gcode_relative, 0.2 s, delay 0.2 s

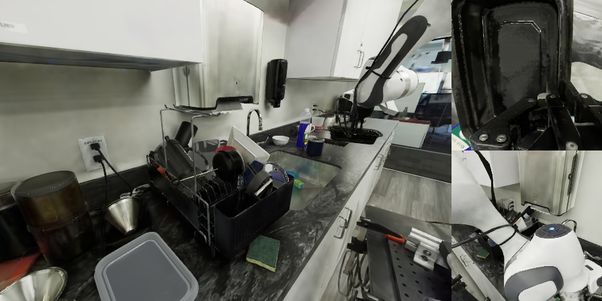R 269 -537 182, 4 -39 -92, -10 92 -39, 14. Camera 305 480 402, 54 -77 -34, -82 -58 -1

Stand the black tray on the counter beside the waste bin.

G91 G1 X-2.6 Y-31.6 Z-19.7 A0.2 B0.1 C-5.6 S12.5
